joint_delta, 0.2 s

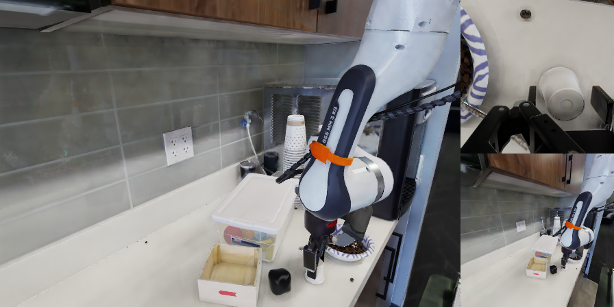R joints 1 8 -8 -164 12 171 -30, 341 -52 36, -1 1 -100, -18 98 1, 59. Camera 100 469 526, 68 -66 -32, -71 -71 -4

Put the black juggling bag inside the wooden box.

R525393456480401424580506
